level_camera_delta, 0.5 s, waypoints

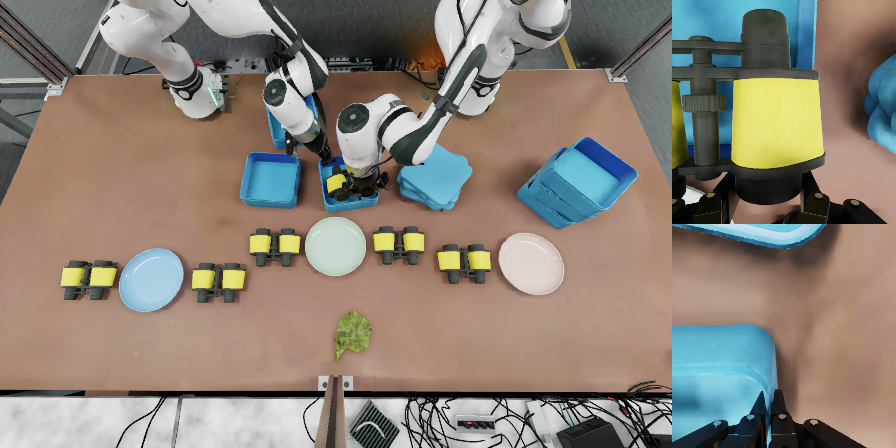R -26 887 561, 37 93 5, -15 0 99, 6. L 92 836 398, 19 98 -1, 97 -18 17, 48. Camera 936, -1 94 33, 100 1 0

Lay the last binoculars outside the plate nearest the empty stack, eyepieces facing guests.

R500500500500501500495 L502482500505500502460
